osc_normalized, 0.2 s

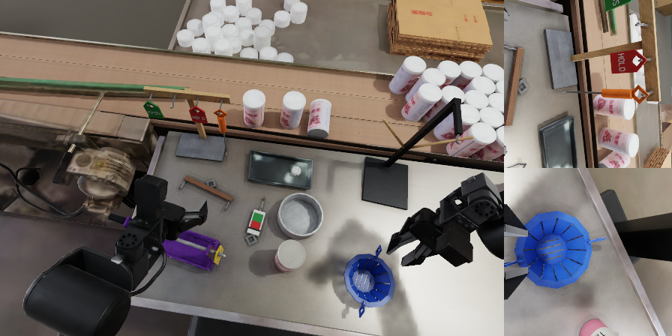R 299 -286 121, -41 34 -84, 54 84 7, 32. L 355 226 173, 80 -12 -58, -16 -99 -2, 107. Camera 156 37 785, 42 6 -90, 14 -99 0

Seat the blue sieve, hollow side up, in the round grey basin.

[0.094, 0.002, -0.031, -0.032, -0.007, 0.135, 0.43, 0.000, 0.000, 0.000, 0.000, 0.000, 0.000, -1.00]
